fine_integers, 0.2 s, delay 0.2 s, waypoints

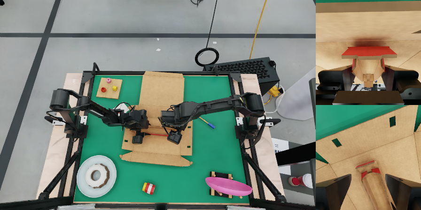R -13 -87 73, -4 7 -100, -91 42 7, 57. L 2 68 14, -6 -70 -71, 100 -10 1, 45. Camera -284 9 1012, 40 1 -91, 1 -100 -1
-1313,-8679,7314,16927,-26418,-1275,5723,189,6792,1446,18555,16782,-7559,4494

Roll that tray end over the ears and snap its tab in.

-1454,-10195,7671,12733,-28609,-2424,4397,190,6792,1446,18559,16733,-7623,4004
